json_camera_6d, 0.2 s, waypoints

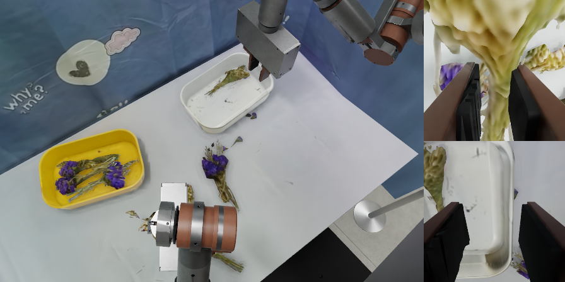R 113 -170 784, 0 41 91, 59 73 -33, 31. L -71 180 691, -4 26 96, -2 -96 26, 15. Camera 809, 0 -40 -92
{"right": {"position": [0.113, -0.170, 0.784], "rotation": [0.805, -0.540, 0.244, 0.593, 0.734, -0.331], "gripper": 0.031}, "left": {"position": [-0.071, 0.180, 0.691], "rotation": [-0.999, 0.007, -0.046, -0.019, -0.965, 0.263], "gripper": 0.015}}

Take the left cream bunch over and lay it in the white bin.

{"right": {"position": [0.112, -0.170, 0.784], "rotation": [0.805, -0.543, 0.240, 0.594, 0.734, -0.330], "gripper": 0.031}, "left": {"position": [-0.047, 0.077, 0.722], "rotation": [-0.945, 0.323, 0.057, -0.293, -0.909, 0.295], "gripper": 0.013}}
